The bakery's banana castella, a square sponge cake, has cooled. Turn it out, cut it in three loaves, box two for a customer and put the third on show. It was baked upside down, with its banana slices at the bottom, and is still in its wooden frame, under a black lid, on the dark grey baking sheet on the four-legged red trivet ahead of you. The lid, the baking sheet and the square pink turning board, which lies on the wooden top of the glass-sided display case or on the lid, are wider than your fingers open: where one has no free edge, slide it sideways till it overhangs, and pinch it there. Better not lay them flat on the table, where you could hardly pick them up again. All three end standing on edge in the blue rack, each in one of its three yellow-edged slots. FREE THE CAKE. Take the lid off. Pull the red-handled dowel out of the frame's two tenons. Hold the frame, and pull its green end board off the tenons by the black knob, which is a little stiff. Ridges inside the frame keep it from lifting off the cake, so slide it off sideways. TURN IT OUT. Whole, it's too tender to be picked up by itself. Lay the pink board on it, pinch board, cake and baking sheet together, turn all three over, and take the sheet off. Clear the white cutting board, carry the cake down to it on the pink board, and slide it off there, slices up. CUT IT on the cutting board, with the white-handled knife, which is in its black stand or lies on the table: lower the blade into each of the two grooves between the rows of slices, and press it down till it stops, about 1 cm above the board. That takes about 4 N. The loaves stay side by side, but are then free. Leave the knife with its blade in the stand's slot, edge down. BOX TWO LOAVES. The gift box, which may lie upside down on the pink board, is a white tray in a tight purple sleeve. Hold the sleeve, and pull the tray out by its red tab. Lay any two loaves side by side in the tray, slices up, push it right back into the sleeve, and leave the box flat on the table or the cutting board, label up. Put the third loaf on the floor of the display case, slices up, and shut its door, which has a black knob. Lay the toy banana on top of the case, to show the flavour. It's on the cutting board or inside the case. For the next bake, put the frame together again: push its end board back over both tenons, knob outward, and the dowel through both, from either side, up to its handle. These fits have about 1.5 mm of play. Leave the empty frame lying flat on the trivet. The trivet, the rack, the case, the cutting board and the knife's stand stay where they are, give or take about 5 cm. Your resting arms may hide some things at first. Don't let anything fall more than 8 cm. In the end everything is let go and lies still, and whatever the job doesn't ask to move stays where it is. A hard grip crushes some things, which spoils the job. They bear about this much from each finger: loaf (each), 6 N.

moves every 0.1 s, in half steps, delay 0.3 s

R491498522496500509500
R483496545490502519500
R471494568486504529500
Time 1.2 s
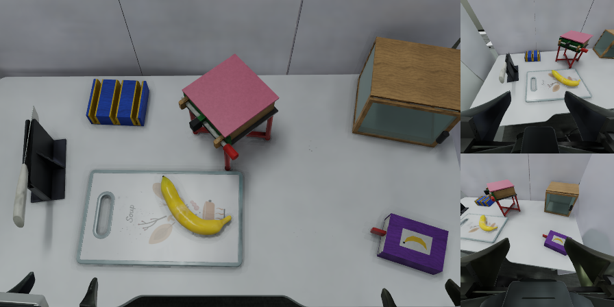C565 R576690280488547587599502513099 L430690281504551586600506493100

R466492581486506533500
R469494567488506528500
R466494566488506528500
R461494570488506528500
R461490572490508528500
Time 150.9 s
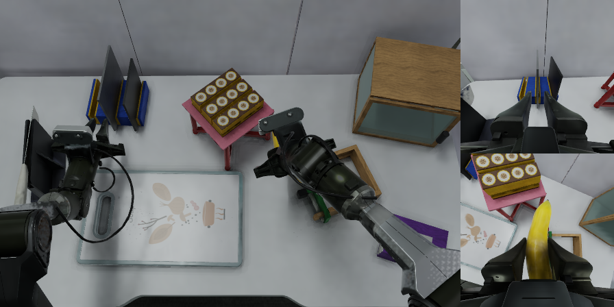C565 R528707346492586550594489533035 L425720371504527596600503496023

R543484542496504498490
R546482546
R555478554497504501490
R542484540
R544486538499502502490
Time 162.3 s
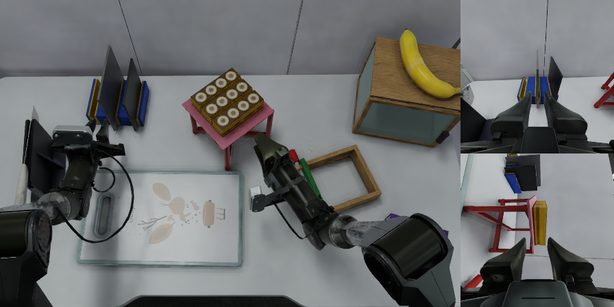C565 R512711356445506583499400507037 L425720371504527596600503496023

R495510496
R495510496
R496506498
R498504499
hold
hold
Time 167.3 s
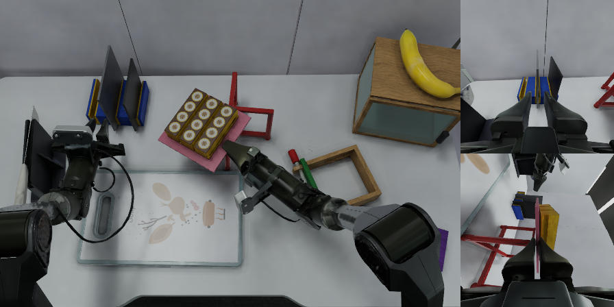C565 R493713352419506559492400499005 L425720371504527596600503495023

R448488423503456503496
R460502424501456503496
R472516427497458501496
R484524436496462500496
R492522447495468502496
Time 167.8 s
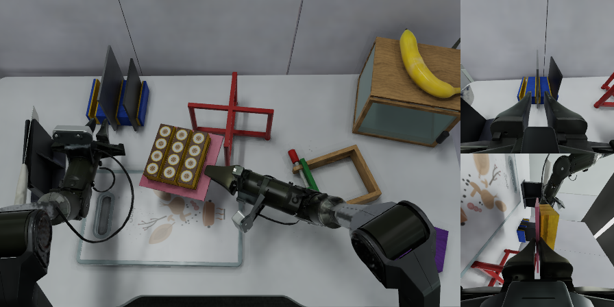C565 R484717338406511533487401497005 L425720371504527596600503495023

R496514459496476505496
R495502470498482506496
R495494476497484507496
R493488480499486508496
R494486482499488508496
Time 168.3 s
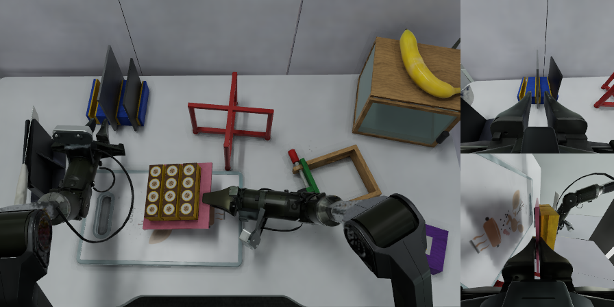C565 R483728327403520511480402499005 L425720371504527596600503495023

R493484482498490510496
R492484483498490510496
R494484484498490510496
R493484486498490510496
R493482486500492511496
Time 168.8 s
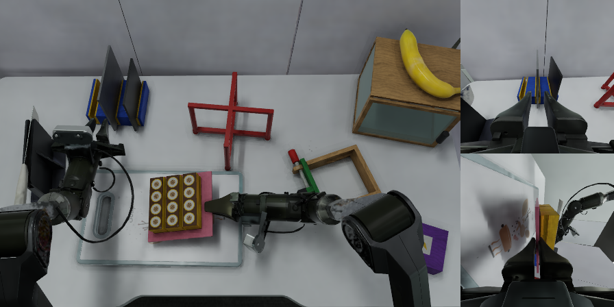C565 R484733324403523505477403500005 L425720371504527596600503495023

R491476490500494511496
R491470492502494512496
R491468492502496512496
R490468493501496513496
R490468493501496513496
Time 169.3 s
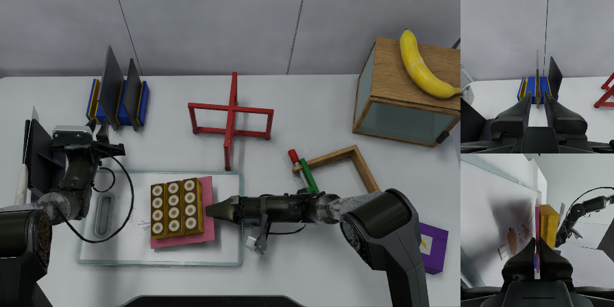C565 R484735322403524501476403501005 L425720371504527596600503495023

R492468494501496513496
R492472494500496511496
R493476495501498509496
R493478495501498509496
R495480496501498507496
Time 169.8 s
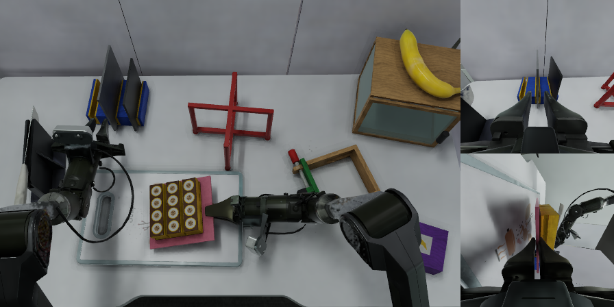C565 R484734322403523500477403500005 L425720371504527596600503495023

R495480496501498507496
R495482496499498506496
R496486494499498506496
R498488495499498506496
R498490495499498506496
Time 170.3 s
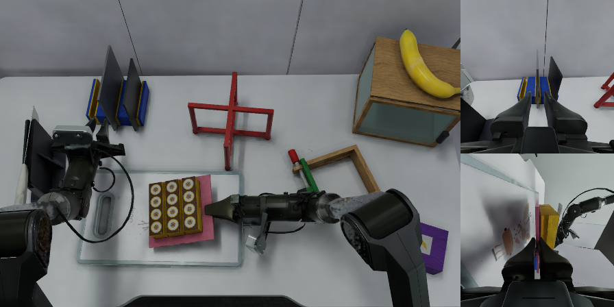C565 R484733322402522501478402500005 L425720371504527596600503495023

R498490495499498506496
R497488497499498506496
R498488495499498506496
R498490495499498506496
R497488497499498506496
R497488497499498506496
R498488495499498506496
R498488495499498506496
R497488497499498506496
R497488497499498506496
R495490496501498503496
R495492496501498498496
R494494498501498494496
R496500500501500487496
R498510504503500484496
R501520507503502477496
R503532512504504471496
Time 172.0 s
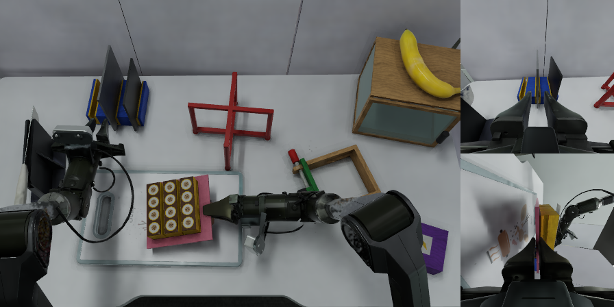C565 R483731321402521499479402500005 L425720371504527596600503495023

R506540516503506467496
R508550521506510461496
R512560529505512457496
R515568532507514453496
R517570536507516453496
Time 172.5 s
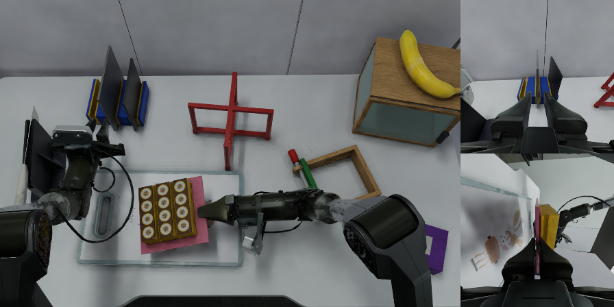C565 R481726318402520495480402500005 L425720371504527596600503495023

R521564537507516453496
R525558539508516456496
R527554540508516456496
R528552540510516456496
R528552540510518456496
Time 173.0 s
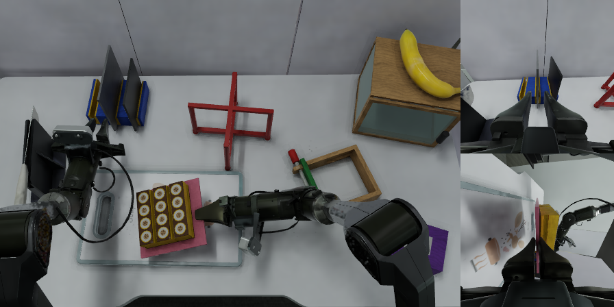C565 R480727317404526494474404499005 L425720371504527596600503495023

R530550543510518456496
R533550545509520458496
R536550548511520459496
R548550551511520459496
R562550553511522459496
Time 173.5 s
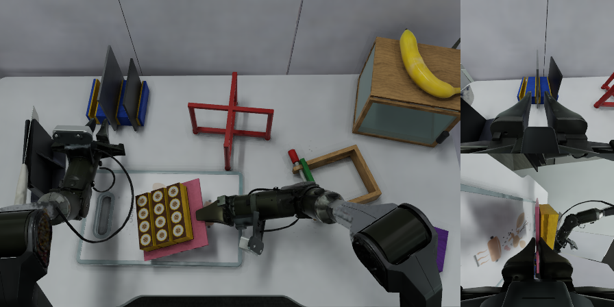C565 R481725316406534492466406498005 L425720371504527596600503495023

R572550555512522462496
R580554558512524462496
R583558555510524461496
R583560550508522460496
R584560549508522460496
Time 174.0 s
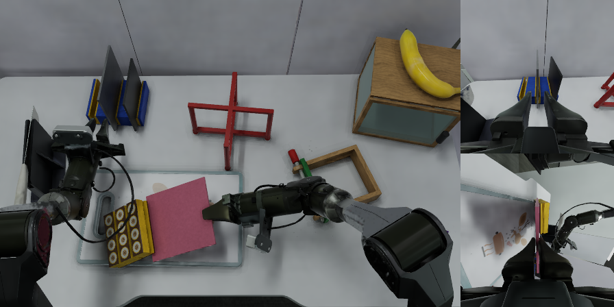C565 R485723317408538491462408496005 L425720371504527596600503495023

R583558550508522460496
R575544549509522463496
R566532550509522465496
R558514548510524467496
R554504551510524467496
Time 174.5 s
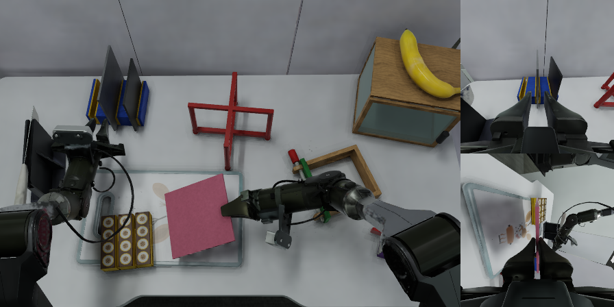C565 R495721318410542491458409495005 L425720371504527596600503495023

R538502553505532478496
R523504558501540487496
R508502564497550497496
R498500566490556502496
R487502571485558505496
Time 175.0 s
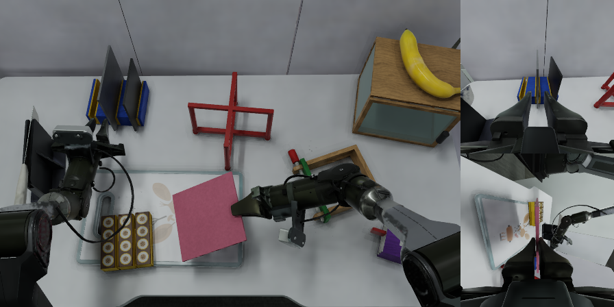C565 R499713316410543489457410497005 L425720371504527596600503495023

R481508570482558506496
R477516575479558504496
R475524579477558503496
R474536582474558500496
R471548583470556498496
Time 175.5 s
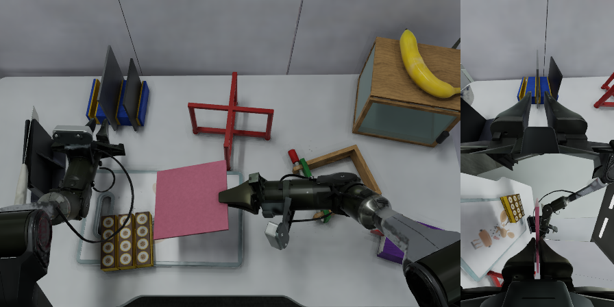C565 R492700319403522503479403515005 L425720371504527596600503495023

R470558585467556497496
R470562587466554494496
R472568586464552493496
R474576582461550494496
R477586575457548493496
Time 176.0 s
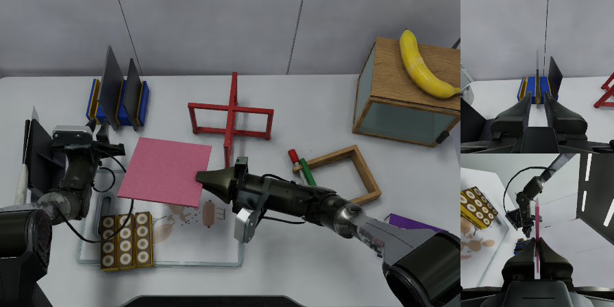C565 R481693328403500524508406533005 L425720371504527596600503495023

R477590569456546492496
R482590558455542494496
R484590548452540495496
R488594538450538494496
R489596530449536493496
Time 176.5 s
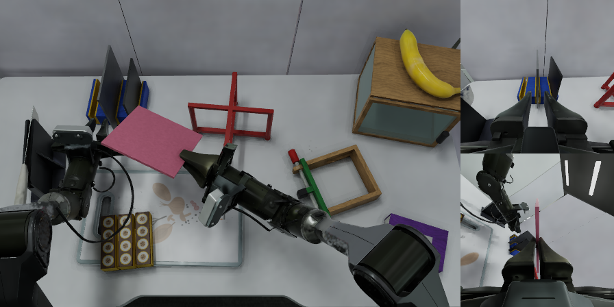C565 R474692340414489550536417543005 L425720371504527596600503495023

R492598523448534495496 L510488498491500492500
R490600518447532497496 L522476494484500482500
R489602511446528499496 L533462488474498474500
R487602505444526500496 L544454484469496470500
R485600500445522501496 L551448476468492469500
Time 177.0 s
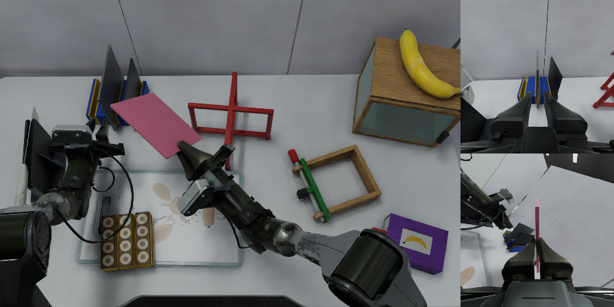C565 R473696347433487573561434544005 L425719371504529596600501496023

R481596494445518501496 L552446470465488470500
R478590491454506496496 L539462475474490478500
R473588486457500495496 L537462470474488478500
R469586485457498493496 L541458465474486478500
R468582484459496494496 L541458465476486479500
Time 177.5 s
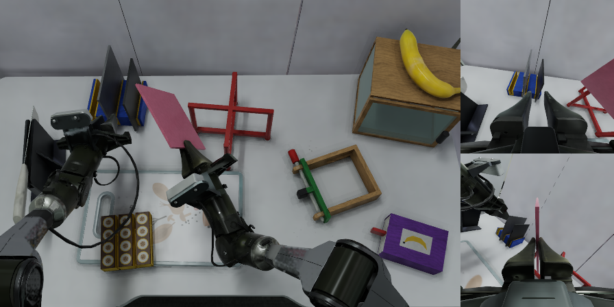C565 R476700350455492589581454536005 L434708367507546589598482502023

R464578483463488489496 L545456460476484479500
R462576482467482486496 L549454456474484478500
R460572483469480485496 L543458460475484483500
R460572483469478485496 L547460457475484483500
R460572483469478485496 L553466453474482480500
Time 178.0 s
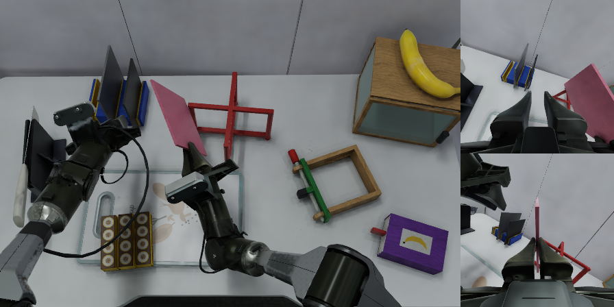C565 R478702350466496594588463531005 L442699360507558581594470514023

R461570484469478485496 L549472456476484481500
R464566483473480486496 L547482461478486484500
R468556484477482488496 L542490468479488487500
R473546486480484491496 L540494472483488488500
R479538489482488492496 L531496478486490492500
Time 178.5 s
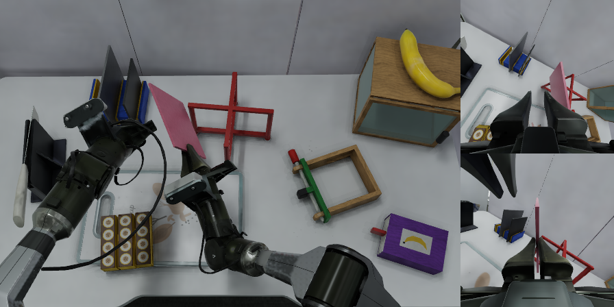C565 R477705350464500593586462534005 L452691351506570572589463528023

R482530490484490496496 L525504482488492493500
R488524493488494497496 L521508487489494495500
R493516495492496499496 L520510489490496498500
R497508497 L519512491490496498500
R499504497 L517512490490496498500
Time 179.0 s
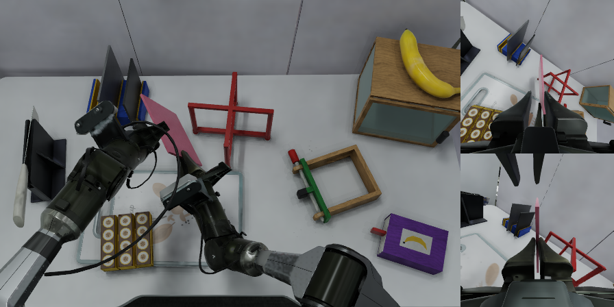C565 R473710348459508591583461541005 L459690347507575566584460537023

L517510492492496499500
L517510492492496499500
L510508496494496499500
L505506498
L503504499
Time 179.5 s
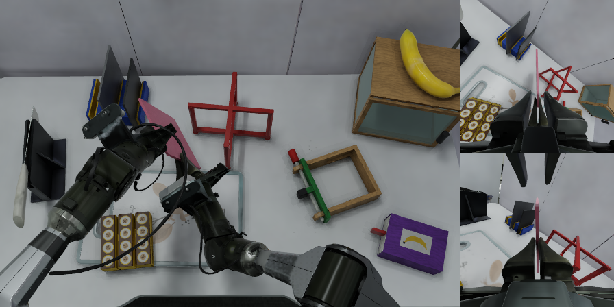C565 R473712348457511590582462543005 L462691345507578562582460541023

L503504499
L503504499
L502504501
L502504501
hold
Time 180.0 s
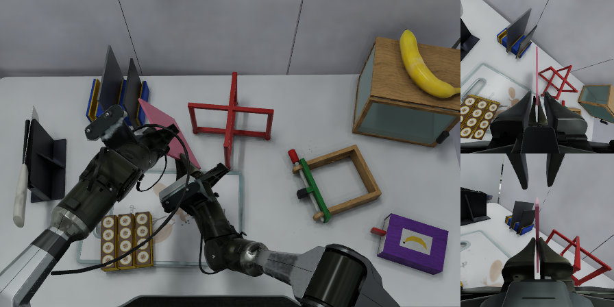C565 R473712348457511590582462543005 L463691344507579562581460542023

hold
hold
hold
L502516512
L502528520
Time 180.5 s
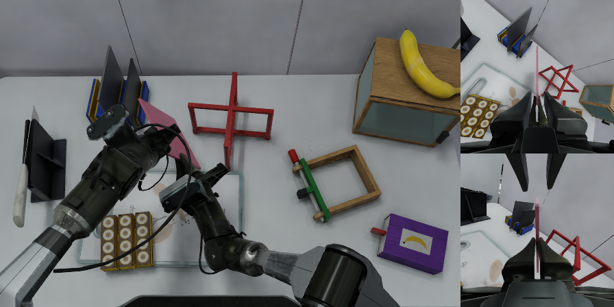C565 R473712348457511590582462543005 L464692344506579561582461543023

L502526520
L502526520
L498524519
L498524519
L496518514
L497516512
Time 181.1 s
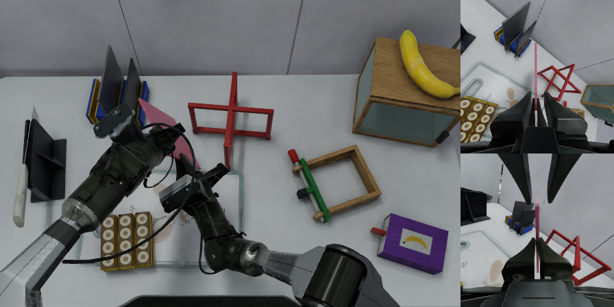C565 R473712348457511590582462543005 L465696347506580560582462542023

L497516512
L496518514
L496518514
L495516511
L495512507
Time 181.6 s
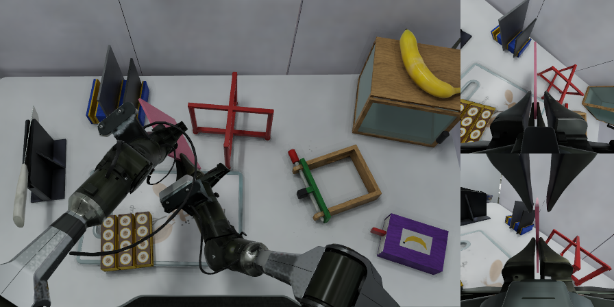C565 R473712348457511590582462543005 L465699349506580560582462542023

L496508505
L495506502
L495504502
L495504502502500501477
L495504502502500501477
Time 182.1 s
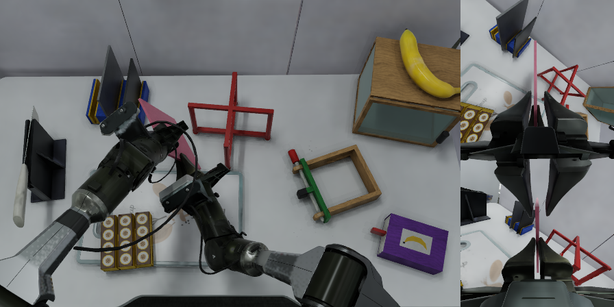C565 R473712348457511590582462543005 L466701351506580560582462542023

L497502501500500500491
hold
hold
hold
hold
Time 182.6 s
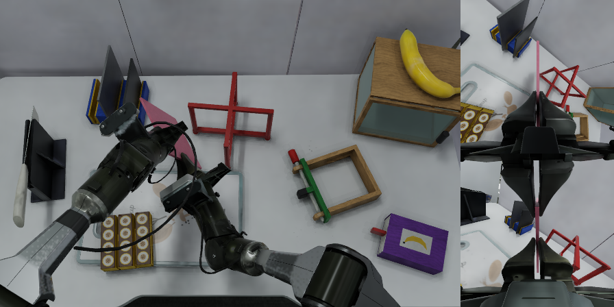C565 R473712348458511590582462543005 L465701351506580560582462543005

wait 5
R498500499501500498520
R500500500501500498520
R500500500500500500513
R499506502 L504496500
R499508502 L504496500
R500508500 L503496499
R498506499 L503496499
R499506502
R508504482
R516502461
R523500451 L482478516505502504496
R526496450 L465460531508504512496
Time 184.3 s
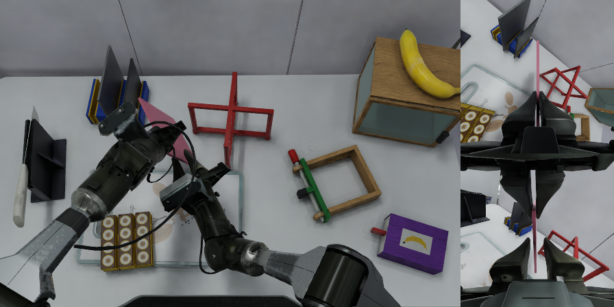C565 R473711348458510590582462543023 L464702351505580560582462543005

R524496464 L465458531508506512496
R537500490491504501505 L458454532506506516496
R551504509486506498505 L454450532504508517496
R560508517481506498500 L447444538505508519496
R548514514483506499500 L460462527503508514496
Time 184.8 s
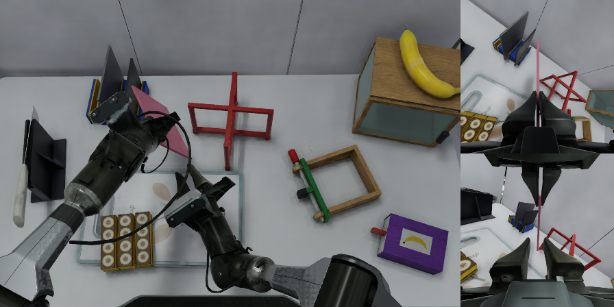C565 R476710339456510589581461544024 L460697355503578563585464539005

R556518517479506498500 L459464524501508513496
R566520519477506499500 L451460523500508515496
R579522523473508497500 L443450528500510520496
R563520516479506498500 L456462521500508515496
R563520516477504497500 L452468521498508514496
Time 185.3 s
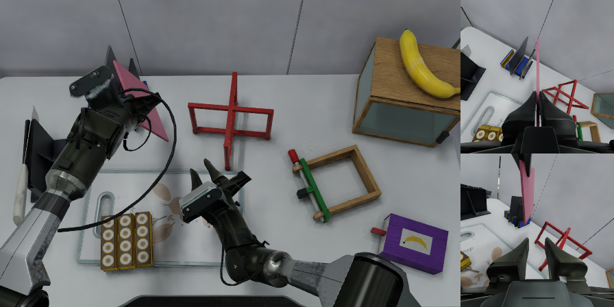C565 R485710342459519589582464545027 L451687362499576565590472534005

R569522516475504498500 L442470523497508516496
R583524520473506497500 L434466526497510518496
R562520513479504498500 L448474519498508514496
R563522511479504498500 L449480517496508514496
R571524513477504497500 L443482521494510515496
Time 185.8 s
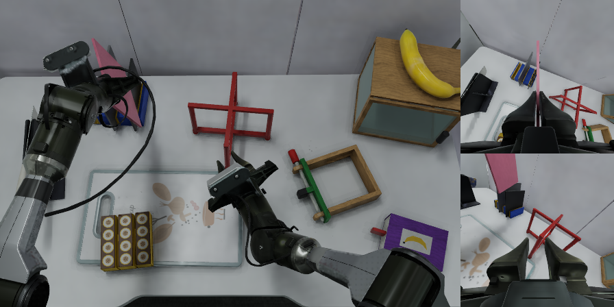C565 R499713347464532587584470546027 L440678367495575566594482528005

R584526516475506498500 L435480525493512517496
R560522508481504498500 L452488516495510511496
R561522504481504498500 L461496516496510509496
R569524506477504499500 L464504517494510508496
R584526507473506497500 L460506522493512510496
